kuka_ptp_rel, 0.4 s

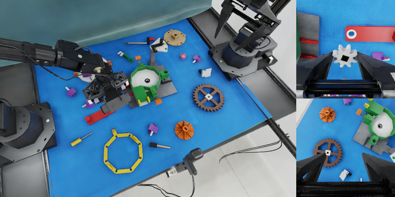R joints 18 -47 37 0 62 -10, -74 -239 293, -18 55 -81, 89 44 10, 64. L joints -2 4 32 1 53 79, -5 141 75, 1 -1 -100, -16 99 -1, 40. Camera -331 135 646, 42 -20 -89, -39 -92 2

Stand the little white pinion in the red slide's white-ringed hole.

L: PTP_REL {A1 -1.86, A2 1.54, A3 1.87, A4 -0.06, A5 -3.41, A6 4.80}
L: GRIP(0.0)
